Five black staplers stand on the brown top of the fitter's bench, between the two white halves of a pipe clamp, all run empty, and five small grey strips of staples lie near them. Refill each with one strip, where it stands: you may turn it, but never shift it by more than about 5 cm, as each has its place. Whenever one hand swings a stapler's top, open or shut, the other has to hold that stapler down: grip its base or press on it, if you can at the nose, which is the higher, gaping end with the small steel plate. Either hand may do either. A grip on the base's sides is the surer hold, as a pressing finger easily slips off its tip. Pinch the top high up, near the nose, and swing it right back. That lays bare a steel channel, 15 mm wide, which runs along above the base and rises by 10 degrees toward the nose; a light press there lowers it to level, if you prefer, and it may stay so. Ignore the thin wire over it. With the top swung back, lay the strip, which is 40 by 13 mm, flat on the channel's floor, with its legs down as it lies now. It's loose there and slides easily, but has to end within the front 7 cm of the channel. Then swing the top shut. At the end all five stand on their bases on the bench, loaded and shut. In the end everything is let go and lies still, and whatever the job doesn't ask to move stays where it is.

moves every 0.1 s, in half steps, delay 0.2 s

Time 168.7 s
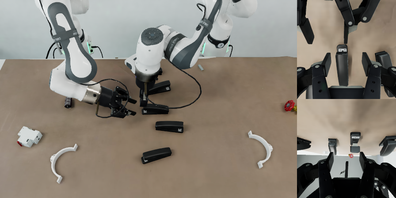C555 R487705380586551497502503600058e402591462 L493704388491600502499498600058e575595469

R473502685508488505500 L522472639497490485500
R473510699507490503500 L525472641495490484500
R476508704504492502500 L528470637493492483500
R476506704500492500500 L530468633492492484500
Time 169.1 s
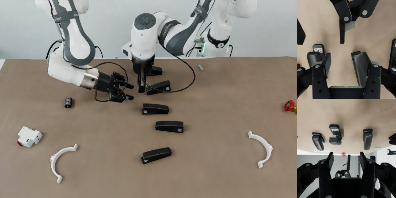C555 R484700397585553502497501600058e404584477 L491702406496600504496496600058e577591478

R477508692498492501500 L528470623492492484500
R477510677497492499500 L528472613493490486500
R483526645496492501500 L524484595492492488500
R488544618497494499500 L519496581492492488500
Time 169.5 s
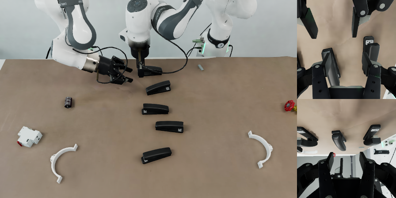C555 R481701425585553507493499600058e406581497 L491700429504600505494496600058e579587488

R500568581497494499500 L511514557492492491500
R512586554 L505528537492492491500
R523590535 L502528518493494493500
R535590525 L495530503493496497500
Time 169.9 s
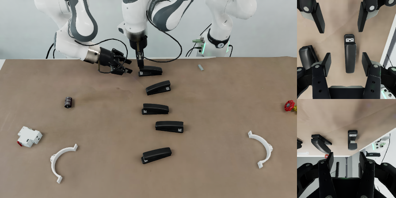C555 R480705436584553507491501600058e406581506 L491702439509600504491497600058e579586492

R538576521 L491526494494496499500
R538558518 L489522490494496502500
R530540514 L491512489494496502500
R522528515 L491500489494496502500
